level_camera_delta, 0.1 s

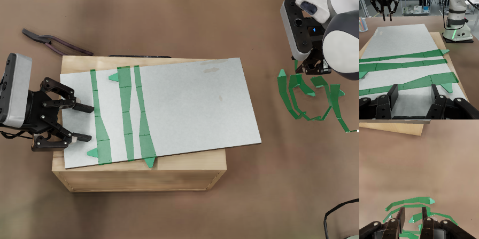R 346 705 445, -3 100 7, -18 -8 98, 32. L -116 688 268, 86 50 1, 1 0 -100, 57. Camera 917, 9 92 38, 100 -10 0

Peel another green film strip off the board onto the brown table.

R444437438508501499499 L494512495500501504499
